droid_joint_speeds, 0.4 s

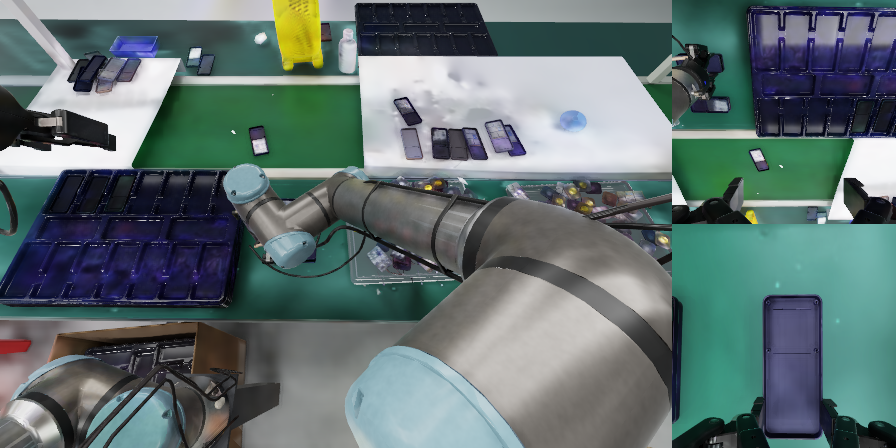R joints 128 -64 105 -131 -90 -52, 375 157 34, 0 0 -100, -100 0 0, 52. L joints 73 -126 111 -103 -81 -15, 374 370 436, 49 1 -87, -1 100 0, 88. Camera 77 2 762, 46 0 -89, 0 -100 0

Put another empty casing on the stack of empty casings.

[0.00, -0.01, -0.01, 0.02, 0.00, 0.00, 0.09, 0.00, 0.00, 0.00, 0.00, 0.00, 0.00, 0.00]
